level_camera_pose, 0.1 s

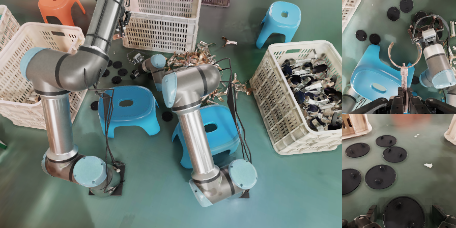R -230 1008 871, -55 74 39, 58 1 81, 87. L -226 617 765, 13 90 -42, 85 12 52, 9. Camera 1017, 0 88 48, 100 0 0
R442752468445574539558501581087 L444654441513590458585512552009

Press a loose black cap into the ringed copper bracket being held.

R442752468446574539559501581048 L444654441513590458585512552000
